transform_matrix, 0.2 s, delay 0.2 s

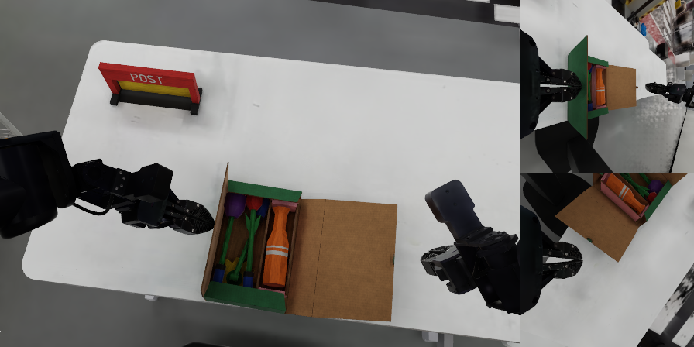R 332 -263 131, 25 3 -97, 54 -84 12, 0. L 347 155 125, -2 -70 -71, -100 3 0, 0. Camera 141 28 926, 37 4 -93, 12 -99 0
right matrix: 0.806 0.536 0.252 0.332 0.548 -0.836 0.027 -0.263 0.225 0.117 -0.967 0.131; gripper: 0.000
left matrix: -0.022 -1.000 -0.018 0.347 -0.713 0.028 -0.701 0.155 0.701 -0.002 -0.713 0.125; gripper: 0.000

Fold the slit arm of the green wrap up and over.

right matrix: 0.707 0.655 0.267 0.329 0.641 -0.753 0.152 -0.266 0.301 0.064 -0.952 0.119
left matrix: -0.034 -0.999 -0.029 0.341 -0.771 0.045 -0.636 0.099 0.637 0.001 -0.771 0.114
